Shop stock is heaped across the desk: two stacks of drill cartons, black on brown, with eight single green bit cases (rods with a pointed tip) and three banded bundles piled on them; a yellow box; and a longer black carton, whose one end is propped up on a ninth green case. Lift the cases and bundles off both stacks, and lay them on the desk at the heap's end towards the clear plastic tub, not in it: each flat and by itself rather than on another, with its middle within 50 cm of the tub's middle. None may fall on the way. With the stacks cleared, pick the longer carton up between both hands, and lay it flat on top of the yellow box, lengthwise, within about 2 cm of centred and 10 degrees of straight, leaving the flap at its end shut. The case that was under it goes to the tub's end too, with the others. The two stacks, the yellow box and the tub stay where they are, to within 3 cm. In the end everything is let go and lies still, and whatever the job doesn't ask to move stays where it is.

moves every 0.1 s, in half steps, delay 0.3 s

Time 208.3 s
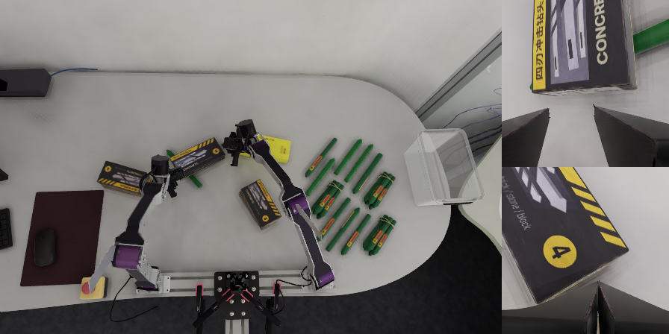C570 R485816386436571529509469595000 L436808356499581558538554425038

R500510497 L503520500
R500510497 L503514500
R500508497 L503508500
R500508497
R500508497
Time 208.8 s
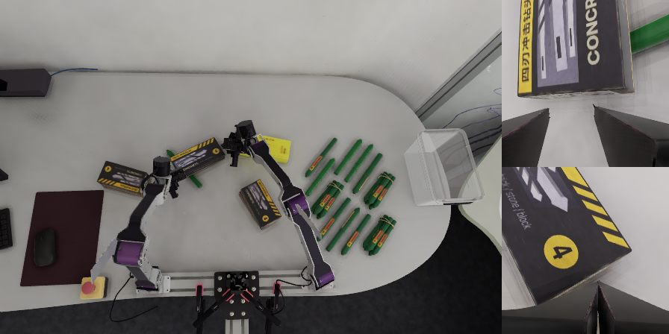C570 R485817386436571529509469595000 L437812356499582558538554425038

R500506497
R500506497
R500506497
R500506500
R500506500
R500506500
R502504499
R502504499
R502504499
R502504499
R502504499
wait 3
R490504493498498501500 L511500505502502499500
R480504485 L524500513
R469500478498494504500 L529496514504506495500
R462494471497490507500 L528492515505508494500
R451486461497484510500 L536484519509510489500
R438478454498480514500 L546476524514514488500
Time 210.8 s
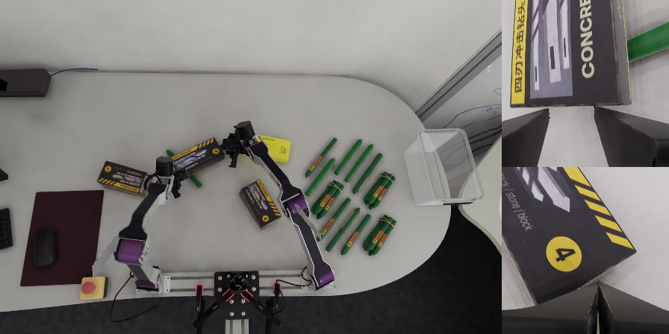C570 R484818386436571529510470595000 L439813357498581558538554425038

R429468448499476516500 L552468529515516487500
R419460445500474517500 L559462534518518484500
R417440446502476516500 L559442534518518484500
R419424447504476517500 L557424536521516485500
R420402446504476517500 L560402536521516485500
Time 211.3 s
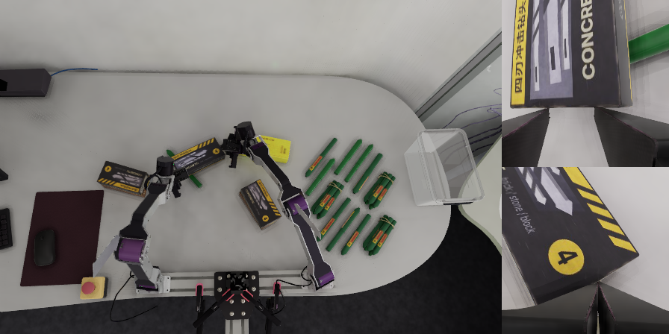C570 R484818385434569528509471595000 L439813357499581558538554425038

R421386448506478515500 L558386537522518487500
R431374451506480515500 L568376540522520487500
R441370451506482515500 L573372541523522484500
R459392453505488514500 L591390546523528484500
R472412454506492513500 L602410548523532484500
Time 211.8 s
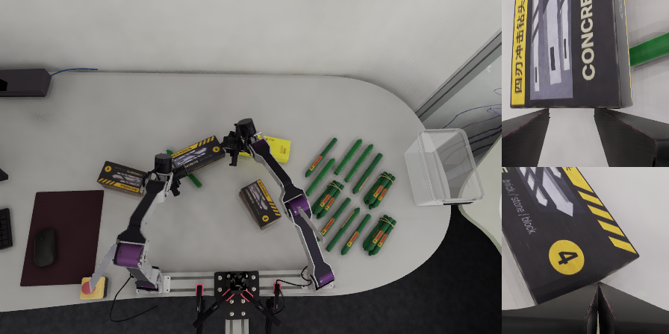C570 R484808384433569528510471595000 L439804357500582557538553424038

R486440453504494509500 L615436548520536483500
R494456453504496509500 L623452545517540483500
R499462457504498509500 L628456546517540483500
R500460458504500509500 L632456544516540481500
R499458461504500509500 L636456543516542481500
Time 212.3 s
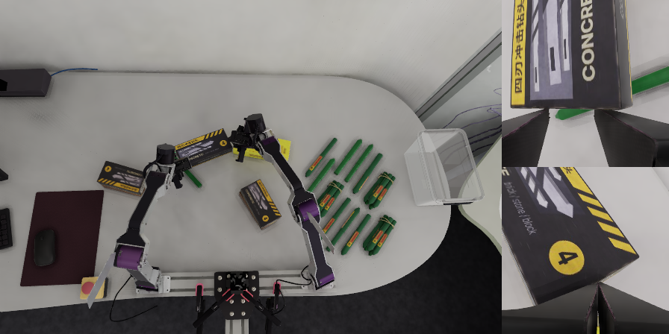C570 R495797385438569536520469593000 L448795363508580559531554422038

R499458464505500511500 L638456542516542481500
R501458467507500510500 L641456540516542481500
R502458469507500510500 L646458536513542481500
R502458472507500510500 L648456532513544481500
R501458474507502510500 L648456530513544481500
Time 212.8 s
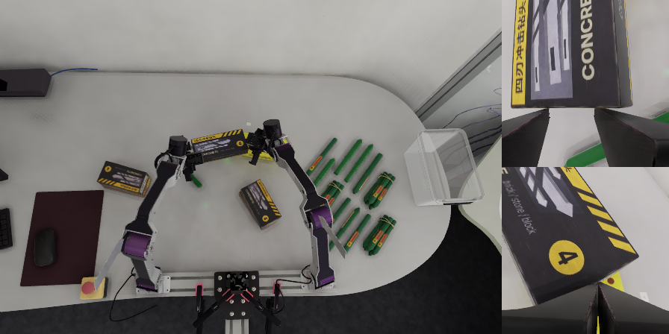C570 R513797384447571547535468588000 L462796371521580557518554418038

R499458478509502509500 L651458526513544481500
R499460481509500509500 L653458522513542481500
R498460484509500509500 L655458518511542480500
R500460486509502509500 L657456514511544480500
R497460490511502509500 L657456511511544480500
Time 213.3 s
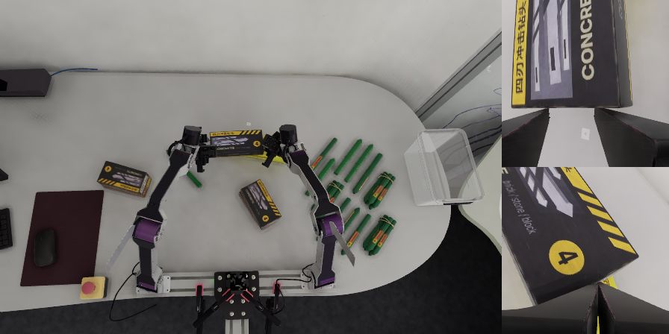C570 R530796383458572555549467580000 L477796379533579552505554416038

R497460492511500509500 L658456505511544480500
R490462493511498509500 L654456499509542479500
R484462494511498509500 L649456495509540479500
R473470497511494509500 L638464488509538481500
R467478499511492509500 L632470482509534481500
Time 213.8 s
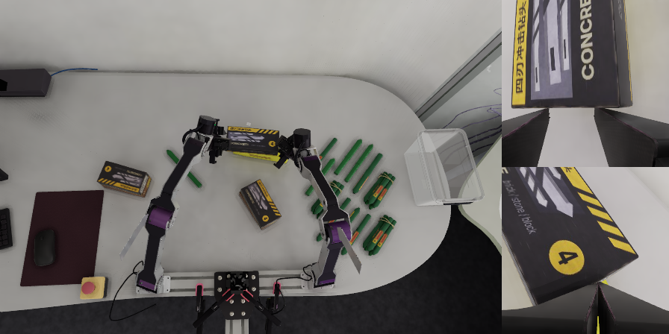C570 R545796382470573562561465571000 L493797387544577546492554416038

R456492500510488510500 L619482474507530483500
R448502500510486510500 L610490469507528483500
R441502503510484510500 L602486467507526483500
R438502502508482511500 L598484462506526484500
R452512495502486506500 L577494463502520489500
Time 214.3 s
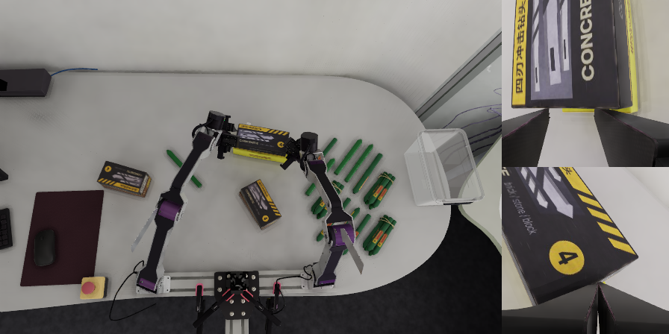C570 R552798382476572565566463566000 L500802391548576543487555418038

R464516491498490504500 L562502466498516494500
R465508493500490503500 L560492470500516493500
R476498497501494502500 L543490477500510497500
R488496501502498499500 L530490484502508499500
R496496501502500499500 L521492488502504499500
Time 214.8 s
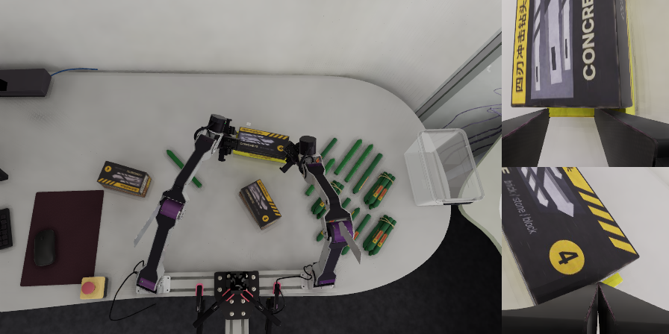C570 R552805380477574563566464566000 L501807390548577542486554417038

R497496502 L516494491
R503496500500498500500 L511490495502504499500
R507498500 L505490497
R512498499500500500500 L499492496
R513496498 L494492499500502500500
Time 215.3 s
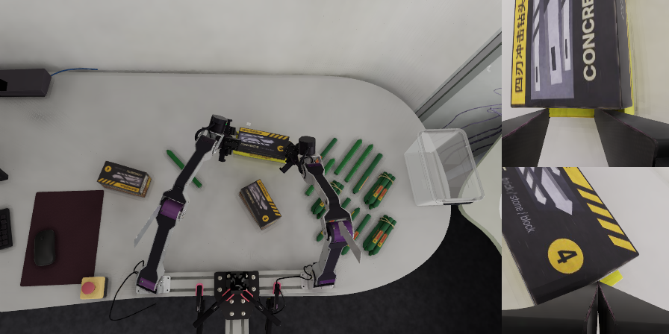C570 R553805380479574563566463565000 L501807390547578543486554417038

R514494500 L488492501
R514490502502500499500 L485496503
R510490503 L485496503
R503488505 L490496503
R502486506 L496496498
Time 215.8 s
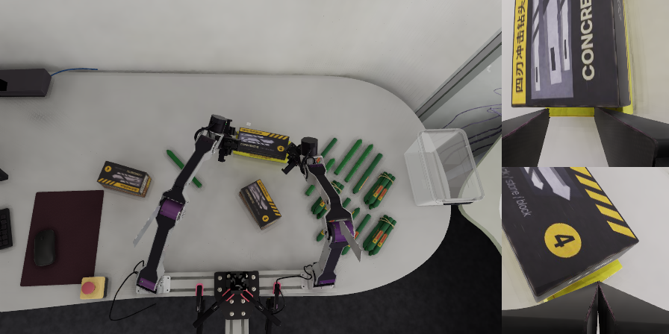C570 R556807379479576562566464566000 L500807390547577542485554417038

R499486506 L498496497
R499488506 L499496498
R499488506
R499486506
R499486506
R499486506
R499486506
R499486506
R499488506
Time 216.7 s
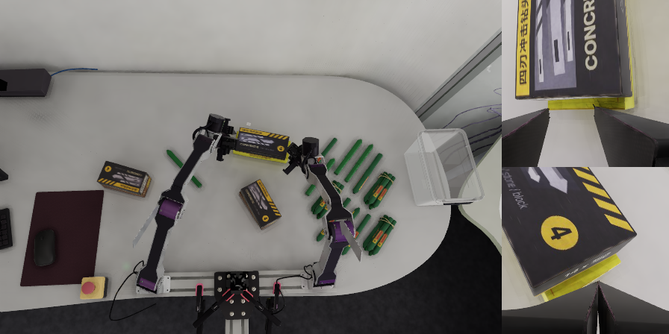C570 R556807379480576561566465566000 L499806390547577542485555418038

R499488506
R501490504
R501490504
R499488506 L496480501
R498488504 L494458502
R498490504 L480436497500492497500
R498490504 L473422492502486496500
R498490504 L477444495502490496500
R501468504 L468466483499486496500
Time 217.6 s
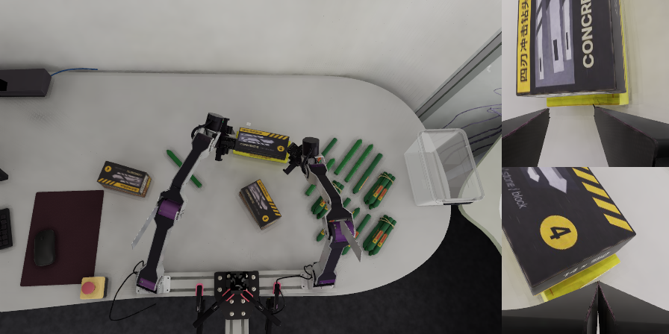C570 R557807379480576562566464566000 L497802389547578541485553416038

R504448502 L456484472495478493500
R490426503 L443486462494472492500
R474414501505500504500 L436474462497468492500
R463434499503500505500 L437470459497468492500
R460456499505498504500 L437470459497470492500
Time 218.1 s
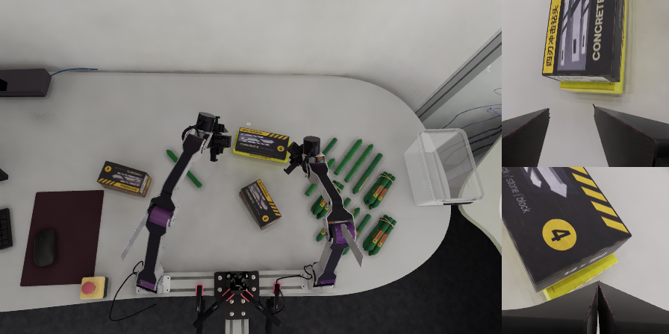C570 R557802378480577560566465566000 L489794384544577546502551414038

R445476492502498506540 L443476462497472492500
R429486486499498506540 L447478467500474493500
R428486488499498506529 L459482473499480496500
R426490489499498506509 L460484475499480496500
R423494488499498506500 L460484475498478494500
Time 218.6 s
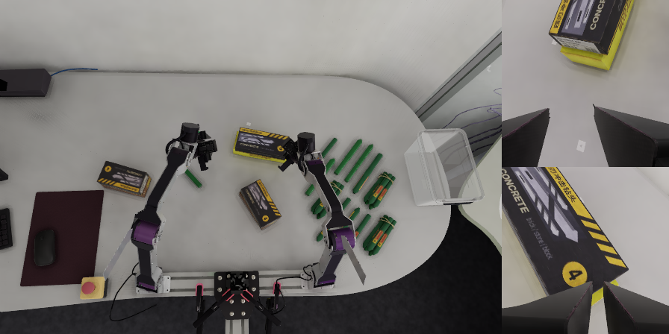C570 R547795377478577560568468566030 L475789375537576553526547416038

R419498486497496507500 L457484474498478494500
R420502483497496507500 L457482474498480494500
R421502485497498507500 L455480475498478494500
R419502486497498507500 L455482475498478494500
R419502486497498507500 L457482474498478494500
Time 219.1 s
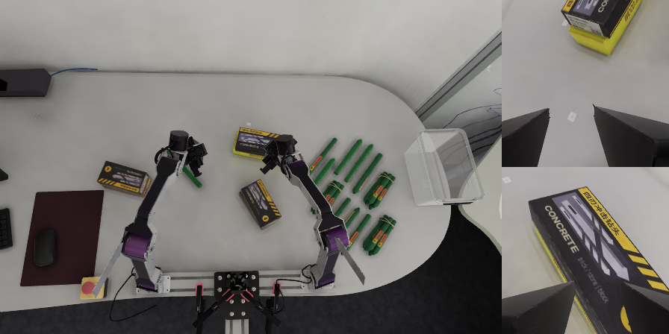C570 R530794373474577558569473567039 L465786369532576557542543420038

R419502486497498507500 L456484472498478494500
R421502485497496507500 L458484471498480494500
R419502486497496507500 L456484472497478495500
R419502486497498507500 L456484472497478495500
R418502485497498507500 L457484474499478496500
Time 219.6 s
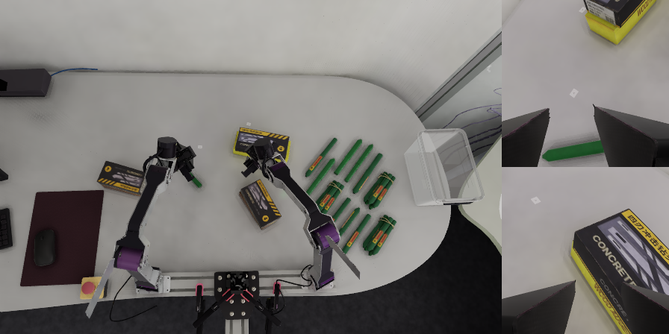C570 R512796369469577555571480568039 L456782363526576560557538427038

R418502485497498507500 L456484472498478494500
R418502485497498507500 L456486470497478495500
R421502485497498507500 L456484472497478495500
R420504483497498507500 L457484474498478494500
R418502485497498507500 L457484474498478494500
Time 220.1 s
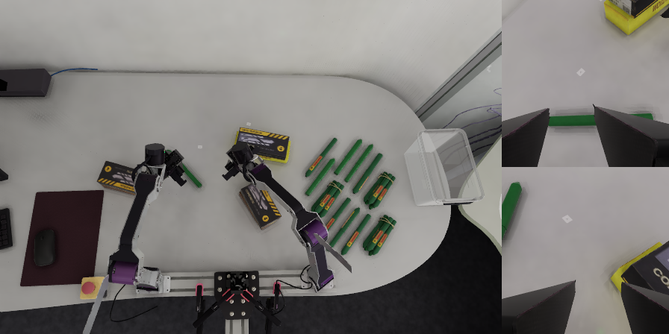C570 R494798366465578553572486568039 L446779356519577561571533438038

R418502485497498507500 L456484472498478494500
R418504485497498507500 L456484472498478494500
R418506485497498507500 L456484472497478495500
R421506485497498507500 L456484472497478495500
R421512485497498507500 L456484472498478494500
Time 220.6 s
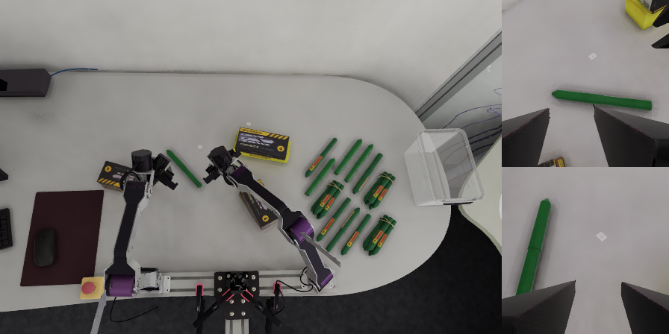C570 R476799362462578550572492569039 L436776350512578562582527450038

R421516485497498507500 L454484474499476496500
R422520484497498507500 L456486472497478495500
R435530495497498507500 L456486472497478495500
R449536504 L458484476498478494500
R461536508 L466484480499482496500
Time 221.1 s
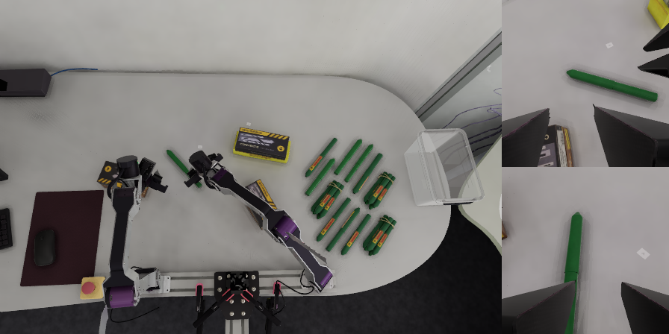C570 R458803358458577547572497569039 L426773343505579561591521464038

R470530506 L472488485500486497500
R481512504 L476488487500488497500
R488500501 L478490486499488496500
R494492502 L480492489499490498500
R496490501 L484492492499492498500
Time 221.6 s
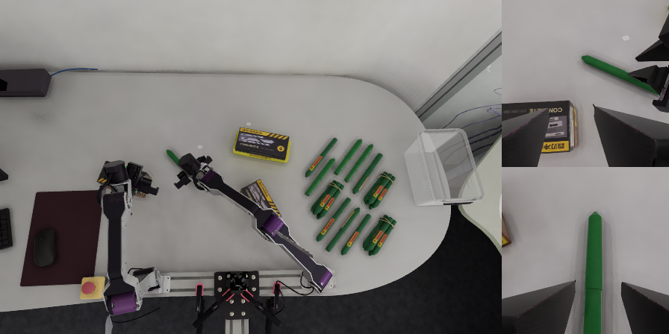C570 R451811359457577546572499570039 L418771338500581559596517476038

R496492501 L485492493500492497500
R496492501 L485492493500490497500
R496492501 L485492493500492497500
R497492500 L489494495
R497492500 L494494499
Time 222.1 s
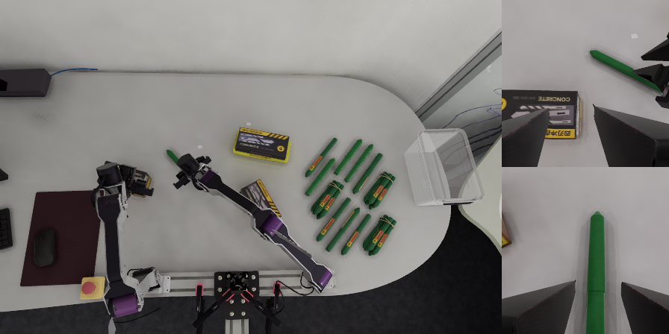C570 R450811359456577546572499570039 L414770335498582558597515483038

R496492501 L498496501
R496492501 L500496503
R496492501
R497492500
R497492500
R497492500
R496492501
R496494501
R497494500
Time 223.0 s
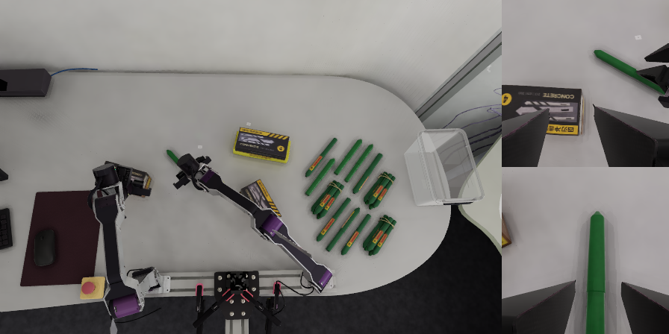C570 R450811359456577546572499570039 L413770334497581558598514485038

R497494500
R497492500
R497494500
R492506503
R489518505
R485534510
R482542516
R483536514
R488528511
R491516509
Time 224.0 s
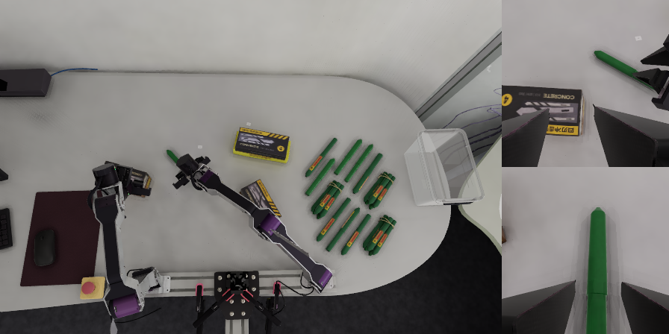C570 R448816361456577546572499570039 L413769335497581558598514485038

R490508507
R492500506501500504461
R495496503500500503461
R497494502501500502475
R497492502501500502480
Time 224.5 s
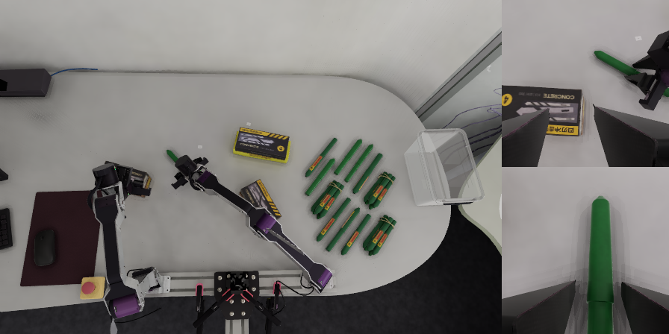C570 R447821362457577546572499570025 L413769335497581558598514485038

R497492502501500502480
R497492502501500502480
R497480502
R498468501
R502446499
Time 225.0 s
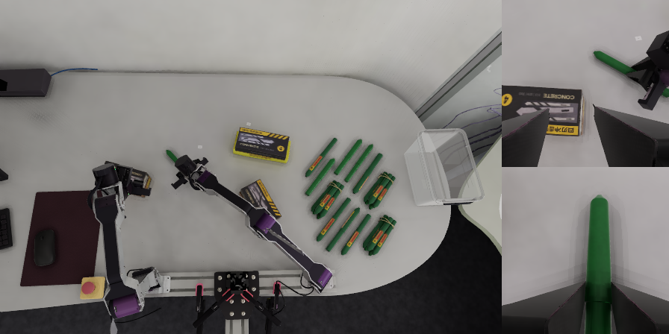C570 R447821362457577546572499570021 L413769335497581558598514485038

R503426498
R502410499505500507490
R500406500506500508490
R498432501505500507490
R495460503503500505490
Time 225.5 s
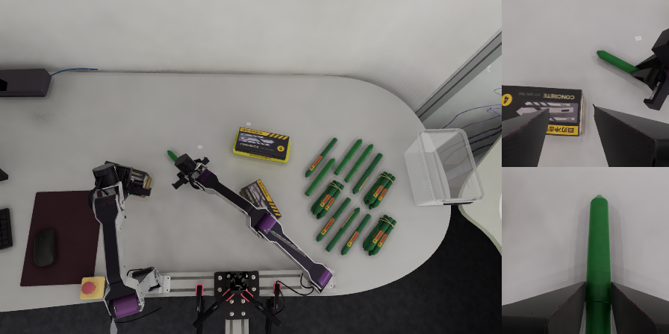C570 R449815360458579544572499570021 L413769335497581558598514485038

R494478502
R495482503
R495482503
R495482503
R495482503503500505490
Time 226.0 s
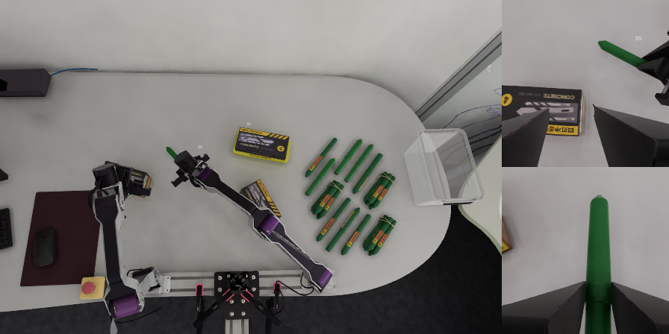C570 R449809360458579545572499569021 L413769335497581558598514485038

R495482503503500505490
R493480505503500505490
R492474506505500507490
R493474507505500507490
R493476505503500505490
R493474505503500505490
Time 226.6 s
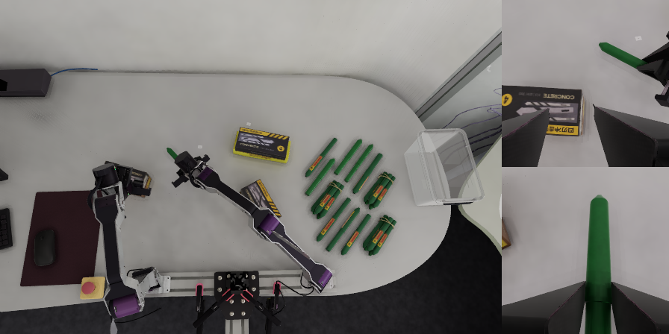C570 R449810360458579545572499570021 L413769335497581558598514485038

R493474505505500507490
R493478505503500505490
R493478505503500505490
R493476505503500505490
R493480505503500505490
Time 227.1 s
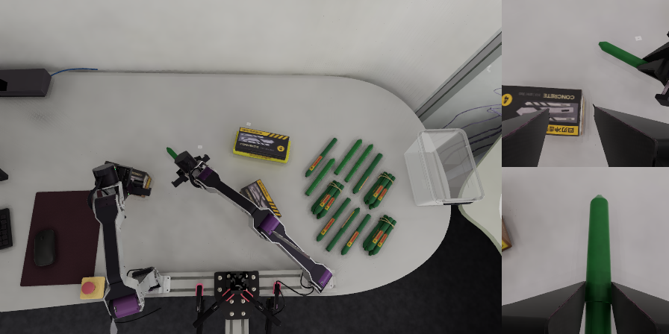C570 R449810360458579545572499570021 L413769335497581558598514485038

R493480505503500505490
R510470510503504505490
R525460514503508505490
R541442520503512505490
R552426529505516507490
R558422533506518508490
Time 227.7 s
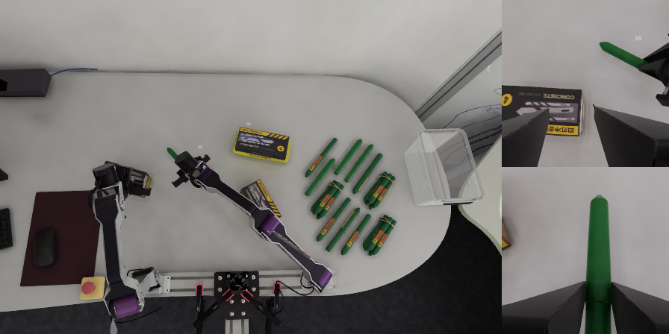C570 R451810360459580545573499568021 L413769335497581558598514485038

R560428529506518505490
R562436529506518505490
R564442528505518507490
R566446531505518507490
R569450532506518505490
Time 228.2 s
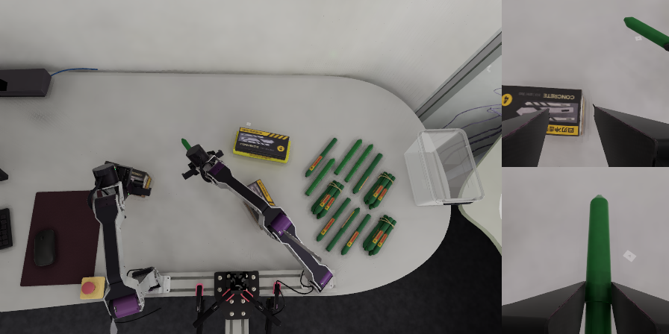C570 R465799365466579551582498557021 L413769335497581558598514485038

R569456532506520505490
R568460530505520504490
R571466531505520504490
R574470531505520504490
R572474532505520504490
